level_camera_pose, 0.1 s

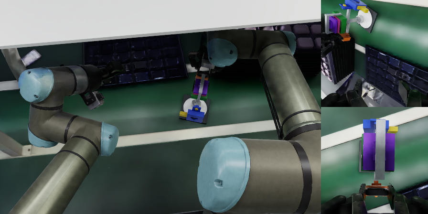R 163 833 544, -3 100 -5, -98 -1 22, 39. L -146 729 467, 44 71 55, -78 61 -16, 65. Camera 1024, 0 90 43, 100 0 0
R541708386497600495402499522039 L463682367544571555422561484065

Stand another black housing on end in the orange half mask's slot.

R541709386497600495402499522029 L463682367544571555422561483064
